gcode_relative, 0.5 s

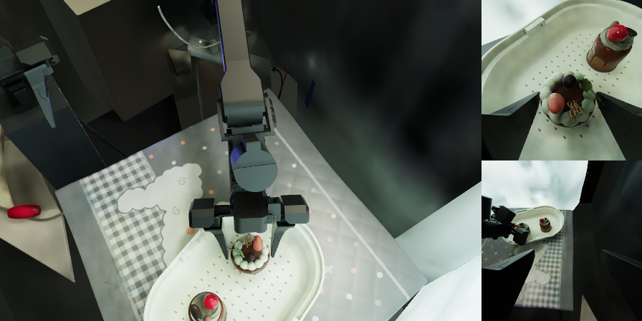R 353 -249 288, 76 1 -65, 0 -100 -1, 86. L 577 -45 52, 58 -36 -73, -52 -85 0, 71. Camera 732 -168 686, -42 28 -86, 56 83 0

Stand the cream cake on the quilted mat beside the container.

T2 G91 G1 X2.4 Y-1.8 Z-1.2 A0.0 B-0.3 C-0.1 S45.8
